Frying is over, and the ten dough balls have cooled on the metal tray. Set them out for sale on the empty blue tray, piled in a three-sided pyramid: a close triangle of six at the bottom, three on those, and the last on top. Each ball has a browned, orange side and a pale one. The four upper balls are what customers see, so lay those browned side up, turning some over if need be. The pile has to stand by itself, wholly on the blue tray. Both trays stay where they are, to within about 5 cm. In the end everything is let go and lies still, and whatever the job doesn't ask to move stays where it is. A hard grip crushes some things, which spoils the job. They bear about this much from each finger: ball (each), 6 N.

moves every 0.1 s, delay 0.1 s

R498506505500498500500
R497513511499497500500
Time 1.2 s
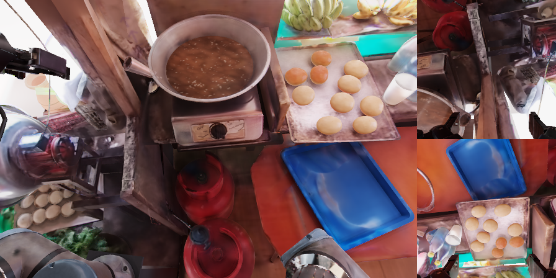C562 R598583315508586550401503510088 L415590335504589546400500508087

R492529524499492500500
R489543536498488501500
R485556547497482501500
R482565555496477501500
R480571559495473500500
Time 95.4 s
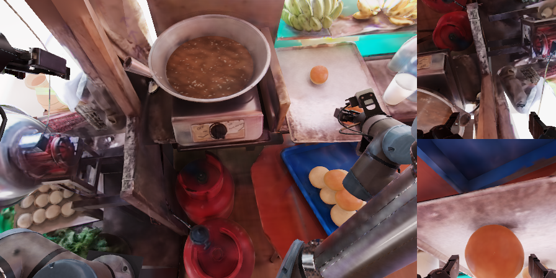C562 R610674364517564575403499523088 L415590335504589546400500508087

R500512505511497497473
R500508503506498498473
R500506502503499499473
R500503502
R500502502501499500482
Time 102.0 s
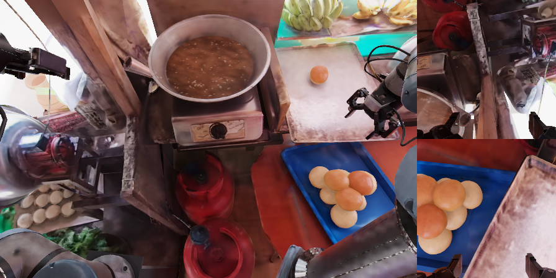C562 R604669348488599494452500588082 L415590335504589546400500508087

R473483618504500493500
R474486617504500493500
R474489615504500494500
R476494605503500494500
R478498594503500495500
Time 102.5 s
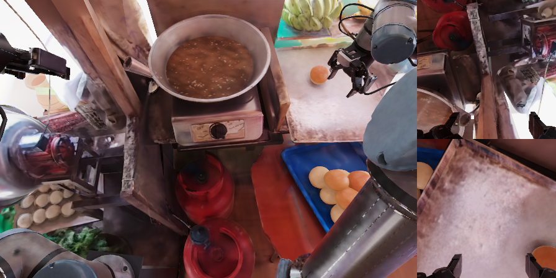C562 R597664383496600498452500588082 L415590335504589546400500508087

R483504573502500496500
R487509554
R492508535
R495506520
R497503511
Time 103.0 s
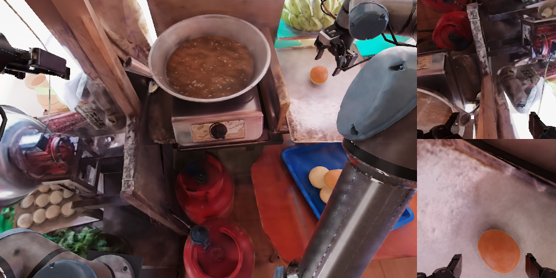C562 R592665404500600500452500588082 L415590335504589546400500508087

R499501505
R499500503
hold
hold
hold
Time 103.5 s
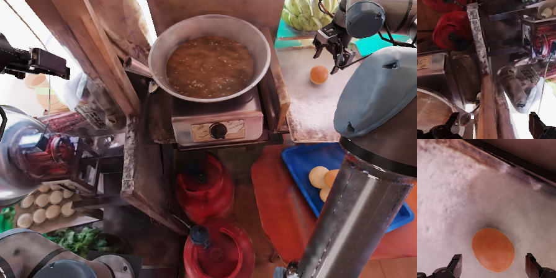C562 R591666406500600500452500588082 L415590335504589546400500508087

hold
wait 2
R500503499500494500495
R500505500500488500495
R500509500500475500495
R500514499500464500490
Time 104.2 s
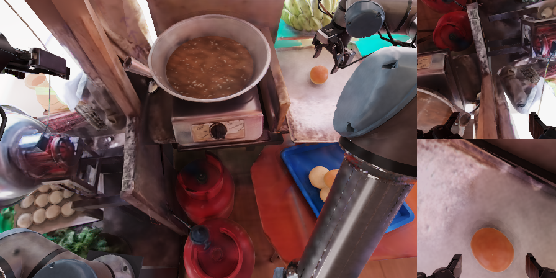C562 R591666407500600500448500586081 L415590335504589546400500508087

R500516499500455500500
R499517499500450500500
R499516499500453500500
R499515499500458500504
R500520499500470500505
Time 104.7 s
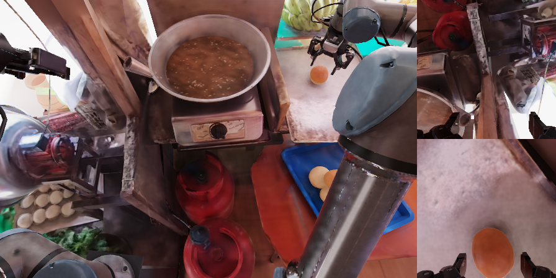C562 R591670407500600500417500555072 L415590335504589546400500508087

R500526499500481500505
R500529499500489500505
R500530499500495500500
R500523499499498500466
R500516499499499500467
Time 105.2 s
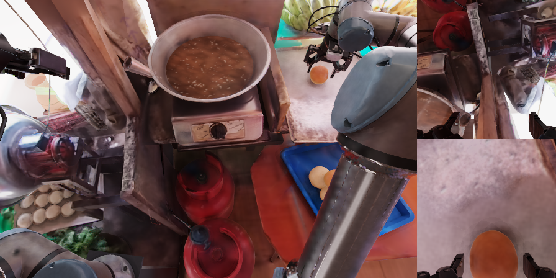C562 R591677407500600500407500537077 L415590335504589546400500508087

R500510499499499500467
R500506499
R500504500500500500476
R500503500500500500491
R500493500
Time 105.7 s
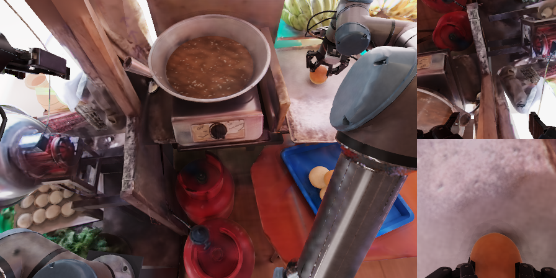C562 R591680407500600500407500536044 L415590335504589546400500508087

R500483499
R500467499
R500450500
R500447501
R500451501
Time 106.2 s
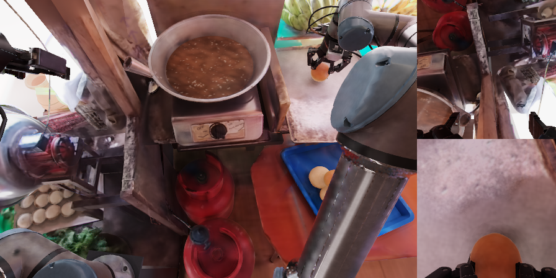C562 R591675406500600499407500536044 L415590335504589546400500508087

R500464501
R500476501
R500485501
R500490501
R500493501
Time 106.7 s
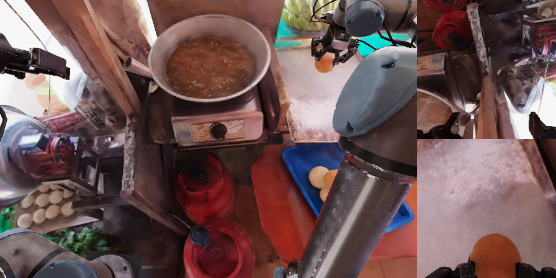C562 R591666406500600499407500536044 L415590335504589546400500508087

R500496500
hold
hold
R500502500
R500503500
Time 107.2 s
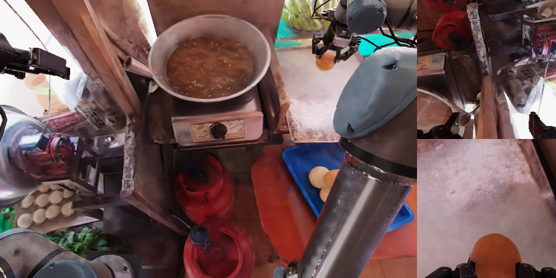C562 R591664407500600500407500537044 L415590335504589546400500508087

R500503500
R500503499
R500503499
R500503499
R500502500
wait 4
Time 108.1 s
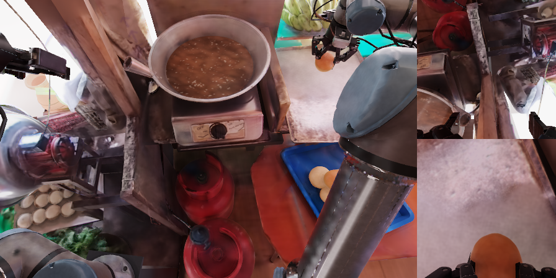C562 R591665406500600499407500537044 L415590335504589546400500508087

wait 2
R501499490
R502501479500498500500
R505503453500496500500
R507504431501493500500
R509506409501490500500
R510507394501488500500
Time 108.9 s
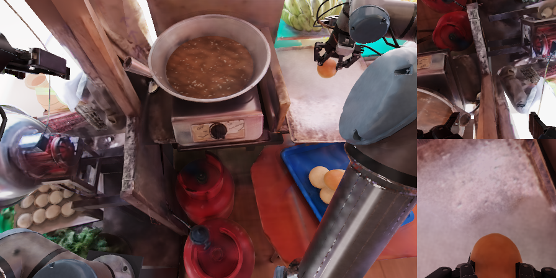C562 R592665397500600499406500534044 L415590335504589546400500508087

R510508385500486500500
R510509380500485500500
R510510378500484500500
R510510377500484500500
R510511376500483500500
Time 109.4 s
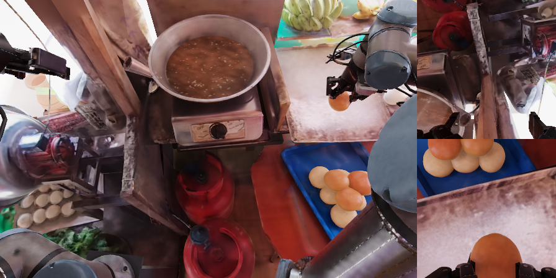C562 R596667364500600500402500520044 L415590335504589546400500508087

R510512376500483500500
R510516377500484500500
R510519378500485500500
R508526388500487500500
R507532399500489500500
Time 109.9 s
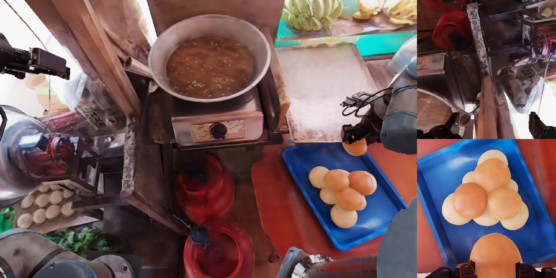C562 R599671327500600500400500503044 L415590335504589546400500508087

R504539426500492500500
R502544449500494500500
R501540470500496500500
R500535484
R500525491
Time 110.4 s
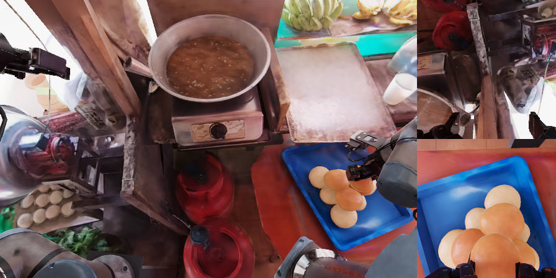C562 R601682306500600500400500494044 L415590335504589546400500508087

R499517495
R499509497500500500521
R499505498500500500521
R499502498500500500521
R499502499500500500521
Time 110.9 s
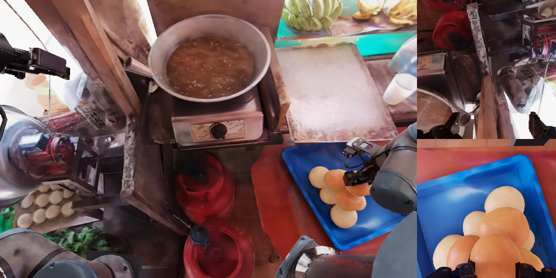C562 R601687305500600500400500494048 L415590335504589546400500508087

R500501499500500500512
hold
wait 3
R500489500
R500478500
R500453500
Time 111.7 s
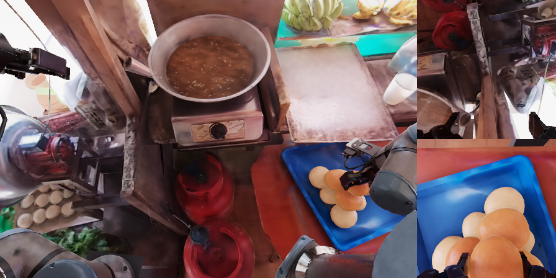C562 R601687304499600500400499494065 L415590335504589546400500508087

R501431501
R501418501501500499523
R500412501501500499523
R500423500500500499523
R499436500500500500523
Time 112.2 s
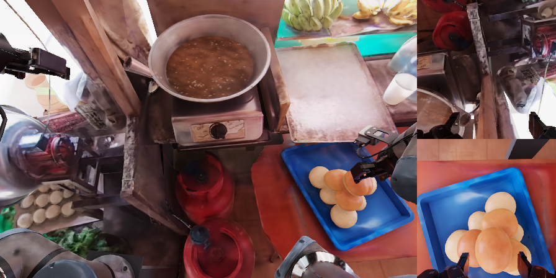C562 R601668304500600500400500494069 L415590335504589546400500508087

R499456500500500500515
R499473500
R500484500
R500492501
R500495501
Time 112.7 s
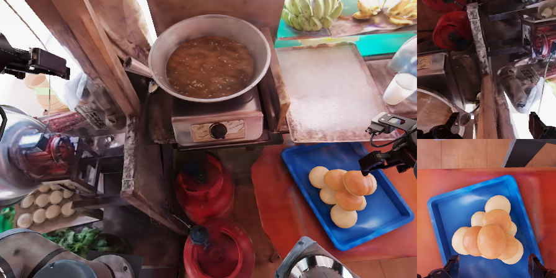C562 R601656304500600499400500494087 L415590335504589546400500508087

R500497501
R500498501
hold
hold
hold
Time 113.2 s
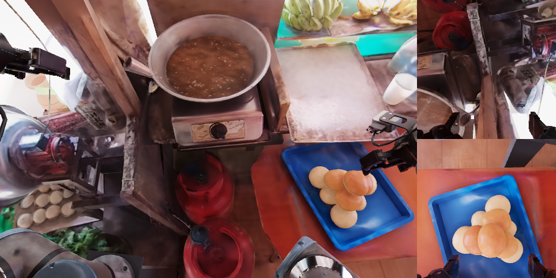C562 R601655304500600500400500494087 L415590335504589546400500508087

hold
hold
hold
hold
hold
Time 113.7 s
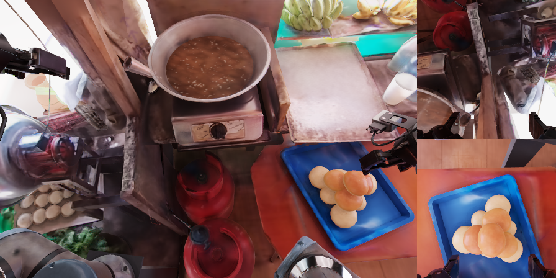C562 R601655304500600500400500494087 L415590335504589546400500508087

hold
hold
hold
hold
hold
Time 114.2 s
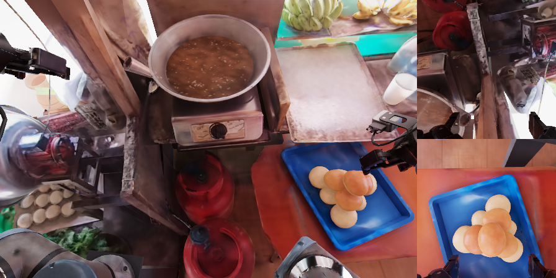C562 R601655305500600500400500494087 L415590335504589546400500508087

done
